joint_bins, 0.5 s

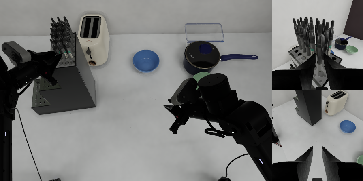R joints 34 72 95 -66 -15 -11, 246 -92 309, 40 61 -68, 79 -61 -8, 21. L joints 13 76 82 -25 50 15, 391 251 365, 75 -62 -23, -63 -77 1, 18. Camera 0 0 902, 44 1 -90, 0 -100 -1

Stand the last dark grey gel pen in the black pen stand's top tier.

128 128 128 128 128 128 63 144 119 132 108 143 137 51
